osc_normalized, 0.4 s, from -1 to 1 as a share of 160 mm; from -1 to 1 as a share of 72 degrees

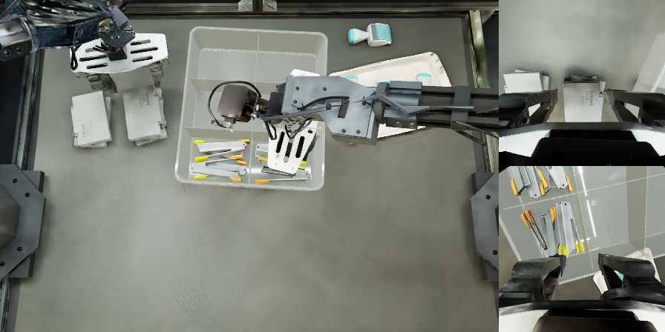R 136 -68 92, 15 -7 -99, 96 -25 16, 40. L 238 216 66, 2 0 -100, 20 -98 1, 64. Camera -120 -1 850, 26 2 -97, 1 -100 -1

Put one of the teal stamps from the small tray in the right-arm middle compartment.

[0.416, -0.408, 0.032, 0.051, 0.047, -0.539, -0.30, 0.000, 0.000, 0.000, 0.000, 0.000, 0.000, -1.00]
